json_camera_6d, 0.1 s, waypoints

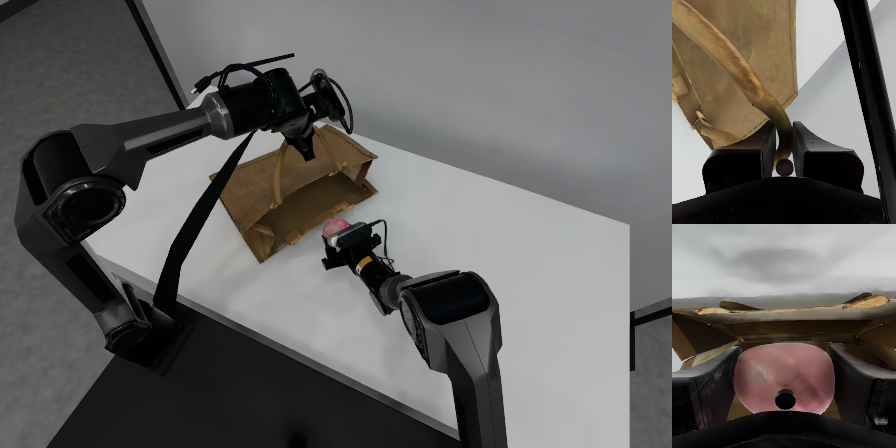R 5 25 807, -44 -50 75, -88 40 -25, 61. L -74 -193 673, 0 -14 99, -41 -90 -13, 13. Camera 779, 0 -51 -86
{"right": {"position": [0.005, 0.025, 0.807], "rotation": [0.174, 0.768, 0.617, -0.879, 0.404, -0.254], "gripper": 0.061}, "left": {"position": [-0.074, -0.193, 0.673], "rotation": [-0.913, 0.404, 0.051, -0.407, -0.905, -0.125], "gripper": 0.013}}

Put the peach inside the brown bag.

{"right": {"position": [-0.035, -0.012, 0.841], "rotation": [0.191, 0.762, 0.619, -0.860, 0.434, -0.270], "gripper": 0.054}, "left": {"position": [-0.074, -0.192, 0.674], "rotation": [-0.913, 0.405, 0.055, -0.409, -0.905, -0.120], "gripper": 0.006}}
